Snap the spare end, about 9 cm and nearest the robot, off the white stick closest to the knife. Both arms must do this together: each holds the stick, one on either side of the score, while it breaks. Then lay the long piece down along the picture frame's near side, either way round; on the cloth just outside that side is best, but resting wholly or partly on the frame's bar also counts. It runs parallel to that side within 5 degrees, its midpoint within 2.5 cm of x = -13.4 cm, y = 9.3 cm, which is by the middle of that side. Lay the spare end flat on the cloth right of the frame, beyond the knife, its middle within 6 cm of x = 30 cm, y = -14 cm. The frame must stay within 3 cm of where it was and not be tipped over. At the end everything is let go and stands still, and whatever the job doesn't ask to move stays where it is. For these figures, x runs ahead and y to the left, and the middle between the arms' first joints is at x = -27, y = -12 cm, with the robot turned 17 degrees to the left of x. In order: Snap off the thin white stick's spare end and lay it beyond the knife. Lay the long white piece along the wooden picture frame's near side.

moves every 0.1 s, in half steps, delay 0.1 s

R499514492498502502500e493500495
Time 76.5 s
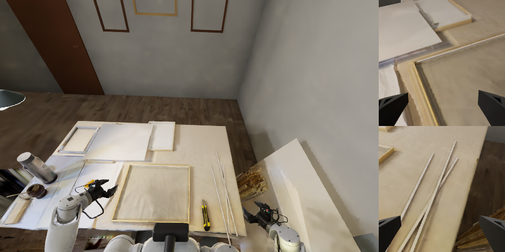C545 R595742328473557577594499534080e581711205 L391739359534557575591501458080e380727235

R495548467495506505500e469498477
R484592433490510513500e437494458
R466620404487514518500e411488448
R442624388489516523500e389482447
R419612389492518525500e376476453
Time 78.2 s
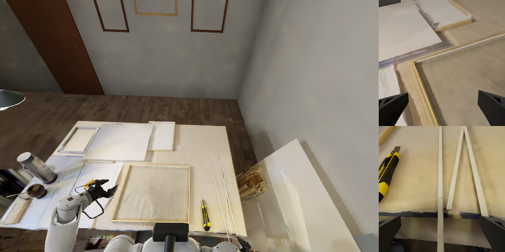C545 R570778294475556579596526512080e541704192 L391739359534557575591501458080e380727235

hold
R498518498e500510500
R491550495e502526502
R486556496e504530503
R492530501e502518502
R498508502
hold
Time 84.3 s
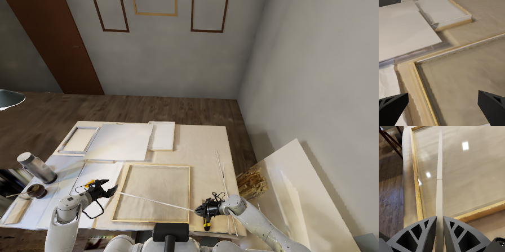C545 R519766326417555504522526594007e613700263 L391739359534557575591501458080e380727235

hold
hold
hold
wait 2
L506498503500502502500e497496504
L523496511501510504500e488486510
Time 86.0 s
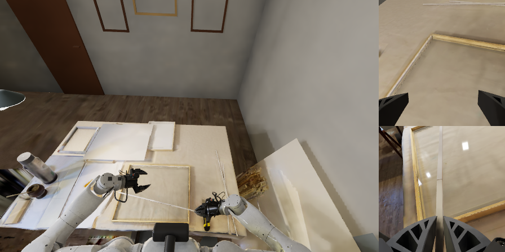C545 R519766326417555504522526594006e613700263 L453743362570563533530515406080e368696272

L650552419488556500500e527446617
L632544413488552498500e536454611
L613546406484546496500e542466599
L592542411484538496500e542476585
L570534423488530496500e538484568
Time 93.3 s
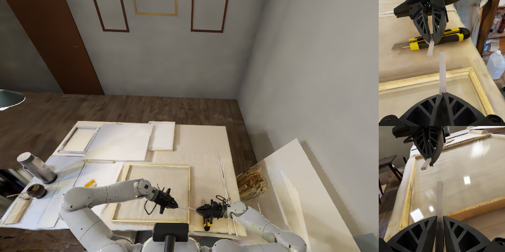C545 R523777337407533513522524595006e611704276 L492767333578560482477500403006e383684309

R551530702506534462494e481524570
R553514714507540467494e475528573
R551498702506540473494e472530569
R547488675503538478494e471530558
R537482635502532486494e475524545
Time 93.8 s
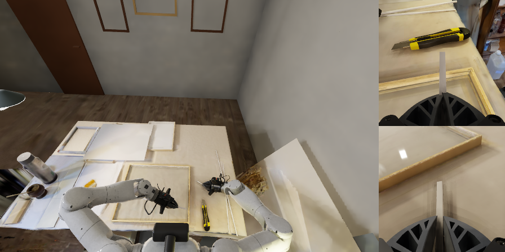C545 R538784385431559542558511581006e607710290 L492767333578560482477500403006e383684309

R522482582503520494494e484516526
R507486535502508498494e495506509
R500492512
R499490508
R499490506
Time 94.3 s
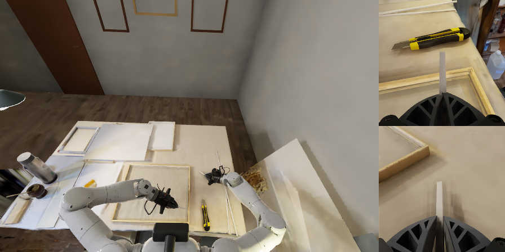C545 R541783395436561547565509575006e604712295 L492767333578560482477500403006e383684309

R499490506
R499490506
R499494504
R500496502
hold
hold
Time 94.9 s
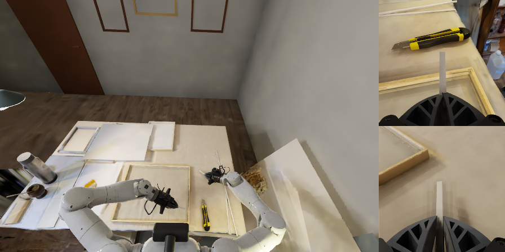C545 R540781395436560548565509575006e604712295 L492767333578560482477500403006e383684309

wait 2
L503504496e500500500
L507516483500496502494e502500502
L512532461499490504494e504498503
L513542439497488506494e505496505
L511542429499488506494e507494507
L505540426499486506494e507494507
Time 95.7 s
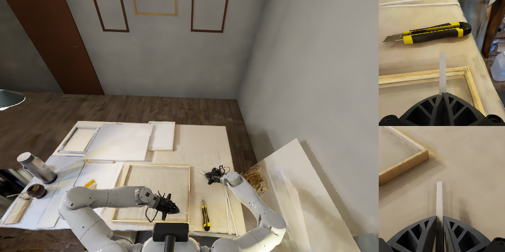C545 R540781395436560548565509575006e604712295 L495774324577563491488501401006e384683310

L499532425499486508494e507494505
L496524433499488508494e505494505
L496512445499492506494e505494505
L495506465499494504494e504496503
L498502484e502498500
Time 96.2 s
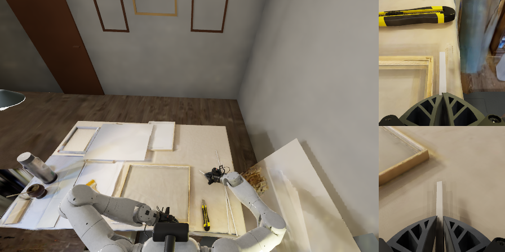C545 R540781395436560548565509575006e604712295 L494780311575566499499500400006e385682311

L499502494
hold
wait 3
R500502500 L498504498
R500504500 L500506498
R500506500 L500506500500500498494
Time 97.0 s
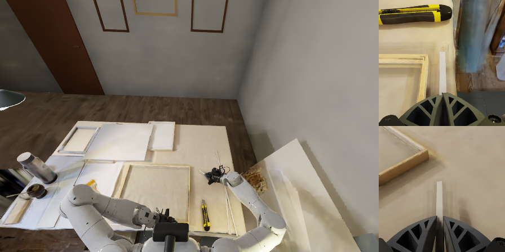C545 R540781395436560548565509575006e604712295 L494780310575567499499500400006e386682312

R500506502 L500508502
R500506502 L498508502
R498508500 L500506502e512494512
R498508498 L500506502498500498494e514492514
R498508498 L500508502
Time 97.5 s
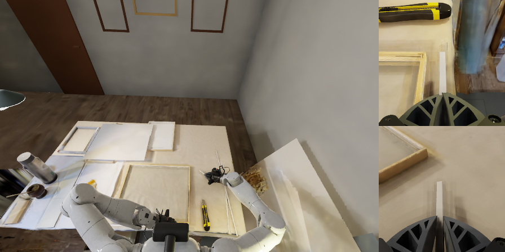C545 R540782396436560548565509575006e604713295 L494782310576565499499500400006e387683313

R500508500 L497510504
R500510500 L500508502
R498510498 L500506502
R499510496 L500506502500500498494
R499512496 L502506502e514496512
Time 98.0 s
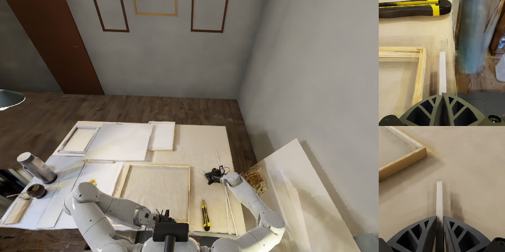C545 R540783396436560549565508575006e603713295 L494783310576565499498500400006e388683315

R500512498 L500508502e518494515
R500512498 L498508502500502498494
R499510496 L499504504
R499508496
R499508496
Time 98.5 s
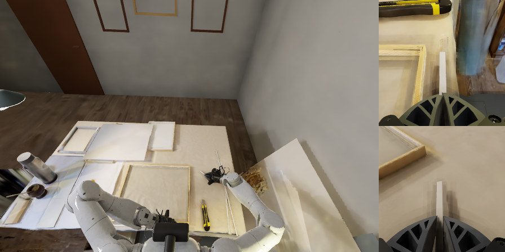C545 R541784396436560549565508575006e603714296 L494785310577564498498500400006e390683317

R499506496
R499506496
R499506496
R499506496
R500504498
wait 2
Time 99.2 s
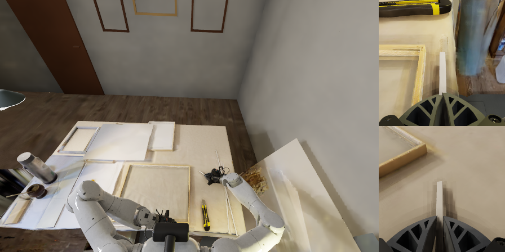C545 R540785396436560548565508575006e603714296 L494785310577564498498500400006e390683317

hold
hold
R500500500500500500514 L500500500500500500514
R500500500500500500512 L500500500500500500507
R500500500500500500508
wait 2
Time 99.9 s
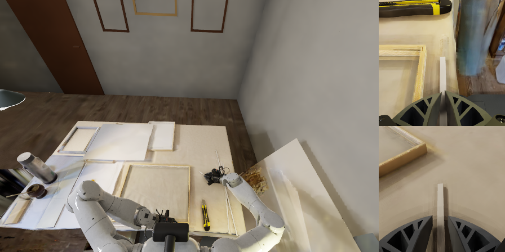C545 R540785396436560548565508575017e603713295 L494785310577564498498500400013e389682316

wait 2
R502490498 L496490499
R503480496 L494478499
R511452492 L485450508
R518428489 L478430515
R528418488 L469424532
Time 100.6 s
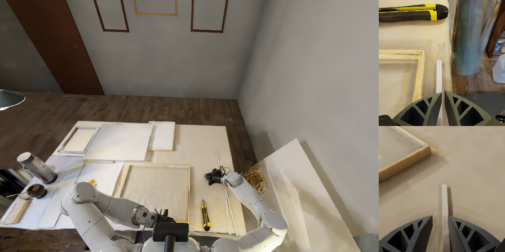C545 R542779393436561547565509575017e605711292 L491777310577564497497498400013e386677309

R533418485 L464428539
R530436486 L468444540506496499500
R522448491 L477456533506496499500
R510468498 L489476517
R503480505 L499490508
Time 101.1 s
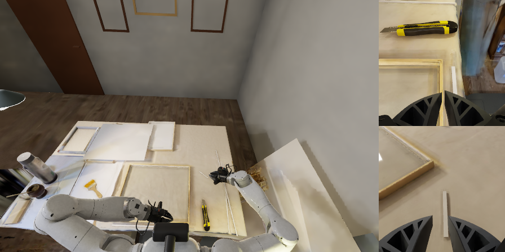C545 R548767389436561548565509575017e609706285 L484765316577564499499500400013e379669295

R499488506
R499488506
R499488506
R499488506
R499490504
R500494502
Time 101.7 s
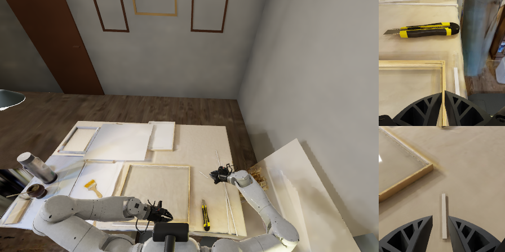C545 R548765389436560548565509575017e609706285 L484765316577564499499500400013e379669294

hold
hold
hold
hold
hold
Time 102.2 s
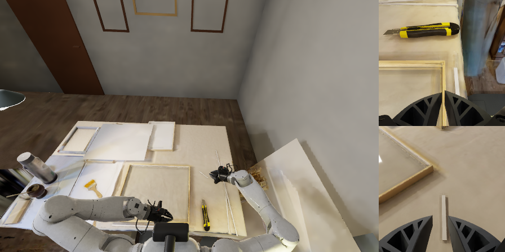C545 R548765390436560548565509575017e609706285 L484765316577564499499500400013e379669294

hold
hold
hold
hold
hold
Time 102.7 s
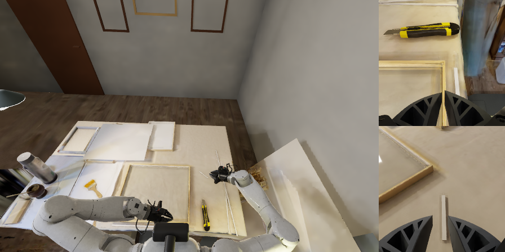C545 R548765390436560548565509575017e609706285 L484765316577564499499500400013e379669294

hold
hold
hold
hold
hold
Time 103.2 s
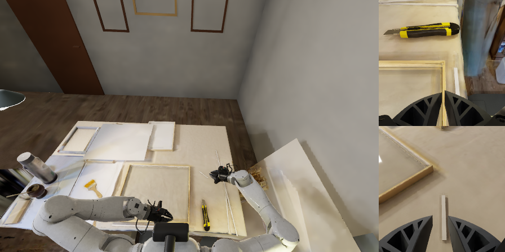C545 R548765390436560548565509575017e609706285 L484765316577564499499500400013e379669294

done
